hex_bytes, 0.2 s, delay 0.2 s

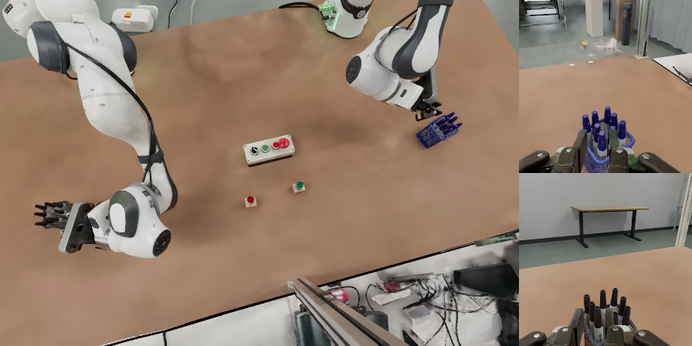R -568 763 70, -95 27 18, 18 -4 98, 25. L 570 754 429, 90 42 -11, -12 -1 -99, 25. Camera 951, 0 96 27, 100 0 0

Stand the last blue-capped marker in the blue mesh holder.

done
